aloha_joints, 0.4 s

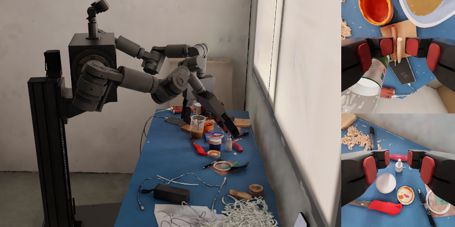R joints -24 113 42 -45 15 75 36, 648 45 100, 58 14 -80, 25 -97 1, 58. L joints -152 -92 145 -53 -41 105 27, 521 332 41, -5 15 -99, -95 -30 1, 3. Camera 76 -1767 884, 13 93 -34, 99 -14 0
[-2.645, -1.614, 2.525, -0.920, -0.714, 1.837, 0.478, 0.03, -0.411, 1.969, 0.724, -0.783, 0.258, 1.309, 0.633, 0.55]

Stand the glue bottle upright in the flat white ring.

[-2.662, -1.616, 2.522, -0.914, -0.720, 1.849, 0.479, 0.26, -0.420, 1.964, 0.751, -0.708, 0.286, 1.264, 0.557, 0.52]
